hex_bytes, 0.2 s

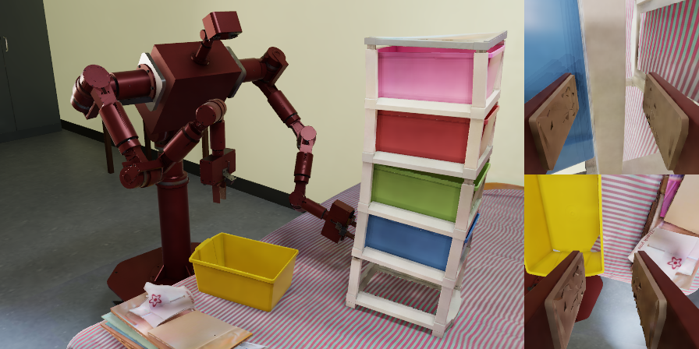R -134 588 1403, 0 100 0, -44 0 -90, 26. L 358 794 1537, 81 29 -51, -25 96 16, 37. Camera 1000, 0 34 94, 100 0 0

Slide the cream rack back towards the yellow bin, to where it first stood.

800800800800800800A798027F887E8008008007F2
